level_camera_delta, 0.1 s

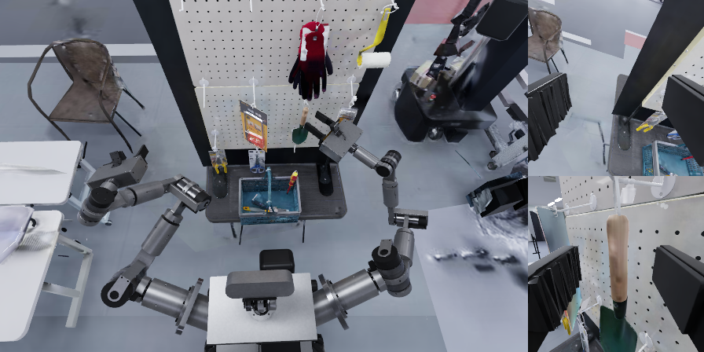R 176 795 663, -76 -9 64, 64 0 77, 56. L -433 772 510, -3 43 90, 96 -24 14, 72. Camera 1399, 0 88 48, 100 0 0

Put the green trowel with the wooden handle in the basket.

R500500500 L501497500500500500500
